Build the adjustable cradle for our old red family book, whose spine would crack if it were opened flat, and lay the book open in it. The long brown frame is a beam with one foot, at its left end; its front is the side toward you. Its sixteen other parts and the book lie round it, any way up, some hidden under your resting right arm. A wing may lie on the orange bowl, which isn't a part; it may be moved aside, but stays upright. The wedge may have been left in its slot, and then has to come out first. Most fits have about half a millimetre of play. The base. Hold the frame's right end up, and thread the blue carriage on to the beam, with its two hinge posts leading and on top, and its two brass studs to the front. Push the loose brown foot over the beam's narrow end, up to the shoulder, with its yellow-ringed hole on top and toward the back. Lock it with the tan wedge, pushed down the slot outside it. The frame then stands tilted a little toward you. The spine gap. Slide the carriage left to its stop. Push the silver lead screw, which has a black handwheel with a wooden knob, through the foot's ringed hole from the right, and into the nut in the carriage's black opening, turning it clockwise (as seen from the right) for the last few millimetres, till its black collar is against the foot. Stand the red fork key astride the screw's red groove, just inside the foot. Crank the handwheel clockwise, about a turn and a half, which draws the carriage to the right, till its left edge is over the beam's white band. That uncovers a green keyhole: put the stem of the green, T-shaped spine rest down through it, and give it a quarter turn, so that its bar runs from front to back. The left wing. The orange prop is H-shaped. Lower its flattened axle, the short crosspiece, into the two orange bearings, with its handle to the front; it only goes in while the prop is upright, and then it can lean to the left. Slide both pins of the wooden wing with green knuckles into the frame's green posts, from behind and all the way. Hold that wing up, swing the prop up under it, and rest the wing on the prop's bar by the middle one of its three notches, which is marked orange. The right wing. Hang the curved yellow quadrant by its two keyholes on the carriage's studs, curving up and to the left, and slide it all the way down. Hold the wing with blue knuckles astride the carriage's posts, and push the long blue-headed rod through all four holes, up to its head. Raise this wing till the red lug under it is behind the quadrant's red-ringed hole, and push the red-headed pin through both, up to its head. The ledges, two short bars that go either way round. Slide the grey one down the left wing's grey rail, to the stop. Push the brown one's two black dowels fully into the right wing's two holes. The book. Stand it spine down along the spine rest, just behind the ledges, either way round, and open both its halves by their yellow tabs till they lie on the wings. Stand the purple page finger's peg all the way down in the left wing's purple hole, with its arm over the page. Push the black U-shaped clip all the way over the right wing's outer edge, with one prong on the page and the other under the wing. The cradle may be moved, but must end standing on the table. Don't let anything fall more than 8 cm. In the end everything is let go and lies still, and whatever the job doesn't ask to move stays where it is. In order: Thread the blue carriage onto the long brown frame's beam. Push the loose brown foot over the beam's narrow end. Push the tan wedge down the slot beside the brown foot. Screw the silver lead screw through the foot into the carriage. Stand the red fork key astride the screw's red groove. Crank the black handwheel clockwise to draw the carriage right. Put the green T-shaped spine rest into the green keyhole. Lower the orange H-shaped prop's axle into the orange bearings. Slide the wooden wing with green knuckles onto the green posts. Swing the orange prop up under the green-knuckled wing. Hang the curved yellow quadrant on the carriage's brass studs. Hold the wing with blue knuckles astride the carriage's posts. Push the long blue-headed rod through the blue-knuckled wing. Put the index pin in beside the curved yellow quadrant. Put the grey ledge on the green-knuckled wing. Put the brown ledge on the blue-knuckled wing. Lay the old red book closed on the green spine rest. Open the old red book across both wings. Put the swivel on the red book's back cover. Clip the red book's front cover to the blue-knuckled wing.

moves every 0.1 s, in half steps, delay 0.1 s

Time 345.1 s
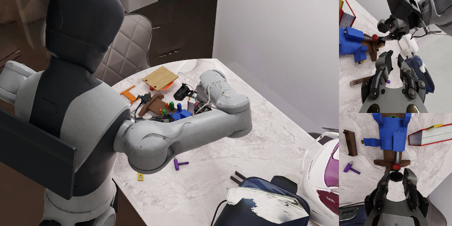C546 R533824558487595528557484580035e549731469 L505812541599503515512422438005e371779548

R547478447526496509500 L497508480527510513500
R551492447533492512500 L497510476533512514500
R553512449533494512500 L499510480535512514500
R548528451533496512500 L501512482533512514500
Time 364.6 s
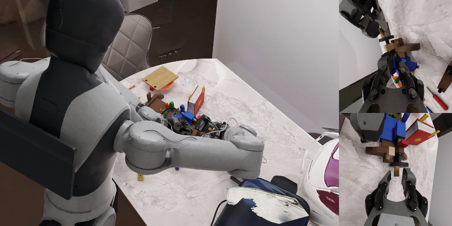C546 R545835548465561571553450569031e554744442 L523832547574558535447581475000e417750557

hold
R504494494 L488474505496498502530
R507488486 L478446507494496504530
R509486483 L483434513496496502522
R517482477 L465462516494494504505
R525478471 L443486523489488511500
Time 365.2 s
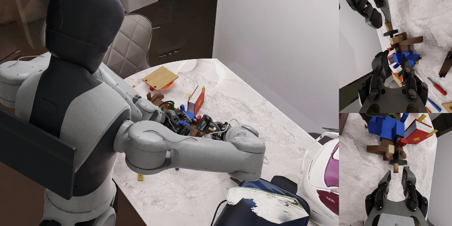C546 R546832545466561571553450569031e555743440 L518824549571562535446579471029e413745561

R534476468 L433496528487486513500
R523486479 L461492518492492506500e463498518
R527488481 L459496518492494506500e461500516
R533484476 L443500519489490511500
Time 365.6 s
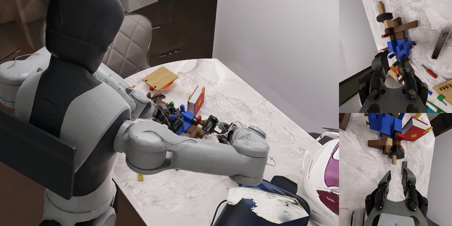C546 R551828540465561571553450569031e555741435 L507823554563569535443572461030e405742566

R549480473 L431502528487486513500
R533488482 L459496518492492506500
R516498491 L459496520492492506500
R502502496 L443498521489490511500
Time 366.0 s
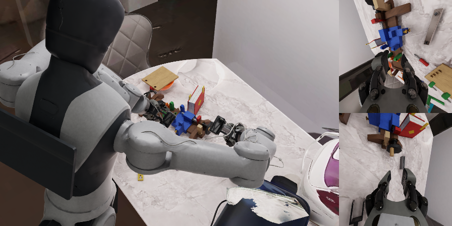C546 R558825537466561571553450568031e555739432 L496823558555576534441564452030e397741569

R502502498 L433498530487486513500
L459498518492492506500e460502506
L459496520492492506500e458502504
L441502519487488511500
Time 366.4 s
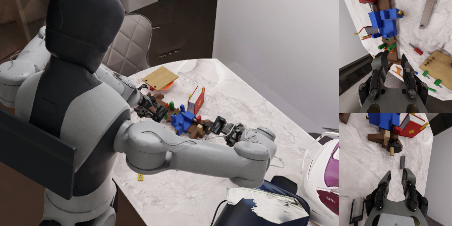C546 R558825537466561571553450568031e555739432 L485823562547582531440556443030e388739571

L433500530487486513500
L459498520492492506500
L459496520494492506500
L443498521489490511500
